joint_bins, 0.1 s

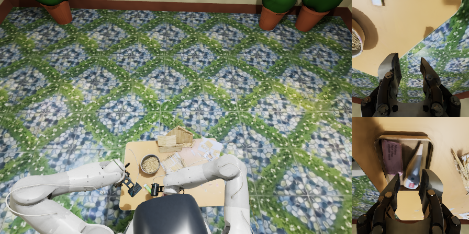R joints 1 -83 -40 -105 0 12 55, 256 -11 24, 0 0 -100, 100 -5 0, 34. L joints -21 -32 52 -124 69 -49 -22, 287 265 122, -1 -1 -100, -75 66 0, 35. Camera 72 -11 1275, 49 -1 -87, 1 -100 2

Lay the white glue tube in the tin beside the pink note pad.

130 133 131 126 133 129 128 56 128 128 129 128 128 128 129 69
